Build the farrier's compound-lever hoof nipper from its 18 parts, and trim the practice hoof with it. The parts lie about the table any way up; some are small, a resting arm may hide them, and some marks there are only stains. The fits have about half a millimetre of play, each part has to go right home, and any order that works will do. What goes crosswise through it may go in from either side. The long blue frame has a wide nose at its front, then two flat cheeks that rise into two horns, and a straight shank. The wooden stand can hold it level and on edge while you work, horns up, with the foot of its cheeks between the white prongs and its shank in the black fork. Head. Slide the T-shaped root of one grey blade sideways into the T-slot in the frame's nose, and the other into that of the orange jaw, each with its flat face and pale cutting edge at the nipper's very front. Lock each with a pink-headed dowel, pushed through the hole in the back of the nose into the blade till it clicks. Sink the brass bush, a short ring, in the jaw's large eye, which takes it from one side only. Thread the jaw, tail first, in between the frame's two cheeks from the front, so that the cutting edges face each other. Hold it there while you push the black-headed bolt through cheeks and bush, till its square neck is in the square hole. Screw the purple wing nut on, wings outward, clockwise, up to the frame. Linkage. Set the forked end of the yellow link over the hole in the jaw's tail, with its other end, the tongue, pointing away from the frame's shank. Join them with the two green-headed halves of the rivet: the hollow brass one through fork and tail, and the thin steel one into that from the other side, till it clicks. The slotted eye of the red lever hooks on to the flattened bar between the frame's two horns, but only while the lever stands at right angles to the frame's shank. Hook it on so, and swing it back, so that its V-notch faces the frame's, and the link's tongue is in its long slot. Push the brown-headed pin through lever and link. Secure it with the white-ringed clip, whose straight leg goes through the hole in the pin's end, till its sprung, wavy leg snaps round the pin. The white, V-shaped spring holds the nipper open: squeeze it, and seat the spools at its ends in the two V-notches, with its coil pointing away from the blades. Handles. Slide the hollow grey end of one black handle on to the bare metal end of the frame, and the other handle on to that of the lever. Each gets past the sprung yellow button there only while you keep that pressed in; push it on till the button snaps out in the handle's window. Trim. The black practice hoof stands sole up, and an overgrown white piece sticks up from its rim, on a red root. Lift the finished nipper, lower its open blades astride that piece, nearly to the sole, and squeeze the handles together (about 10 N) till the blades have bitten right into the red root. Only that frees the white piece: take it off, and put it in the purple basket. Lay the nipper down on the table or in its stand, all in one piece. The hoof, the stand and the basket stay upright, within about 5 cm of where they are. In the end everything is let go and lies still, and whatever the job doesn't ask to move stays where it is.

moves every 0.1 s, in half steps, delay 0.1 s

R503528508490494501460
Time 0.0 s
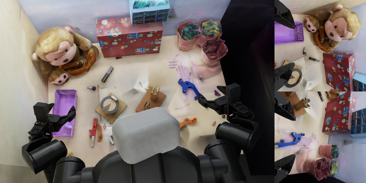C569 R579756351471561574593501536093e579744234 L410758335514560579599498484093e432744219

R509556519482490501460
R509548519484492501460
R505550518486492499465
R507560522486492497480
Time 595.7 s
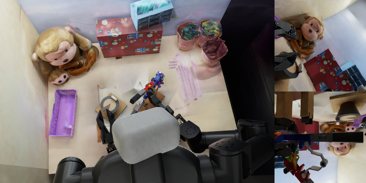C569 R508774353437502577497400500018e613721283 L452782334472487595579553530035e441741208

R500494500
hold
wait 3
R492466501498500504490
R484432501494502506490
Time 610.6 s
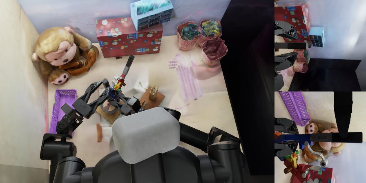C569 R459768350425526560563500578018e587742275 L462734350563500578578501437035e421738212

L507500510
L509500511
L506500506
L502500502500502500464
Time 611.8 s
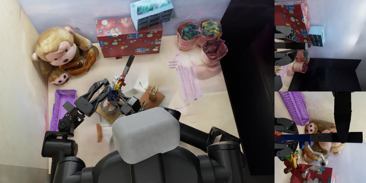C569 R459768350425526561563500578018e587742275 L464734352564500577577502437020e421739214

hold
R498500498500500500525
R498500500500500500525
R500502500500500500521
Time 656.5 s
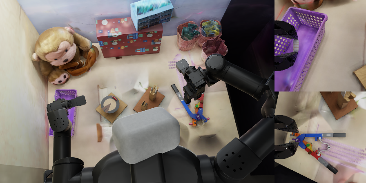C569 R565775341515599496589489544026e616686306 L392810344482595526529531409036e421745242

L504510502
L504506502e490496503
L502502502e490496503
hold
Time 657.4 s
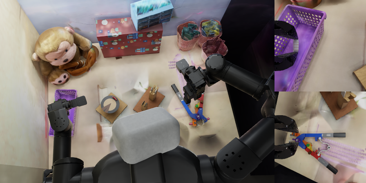C569 R565775341515599496589489544026e616686306 L393812345482595526529530409036e420745242

L502486498500500500510
L505474492
L505446492
L502424496
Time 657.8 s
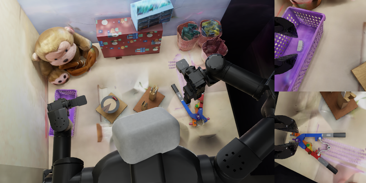C569 R565775341515599496589489544026e616686306 L394808344483595526528530409046e420745242

L503414508
L507416514
L524416530
L537416541
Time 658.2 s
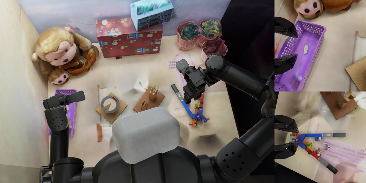C569 R565775341515599496589489544026e616686306 L395793344482595525529529409047e418744244

L530448532
L515480517e493496512
L504498500e492496499
hold
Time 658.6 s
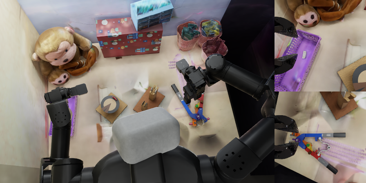C569 R565775341515599496589489544026e616686306 L399784349482595526529530409047e417743249

hold
hold
hold
hold
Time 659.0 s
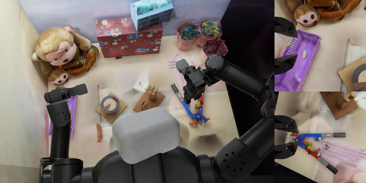C569 R565775341515599496589489544026e616686306 L399784349482595526529530409047e417743249

hold
hold
hold
hold
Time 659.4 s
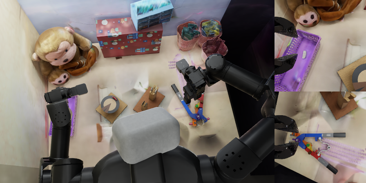C569 R565775341515599496589489544026e616686306 L399784349482595526529530409047e417743249

hold
hold
hold
hold
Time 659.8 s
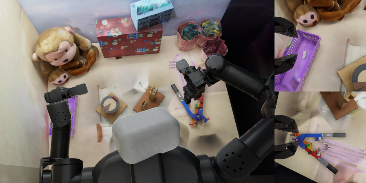C569 R565775341515599496589489544026e616686306 L399784349482595526529530409047e417743249

done
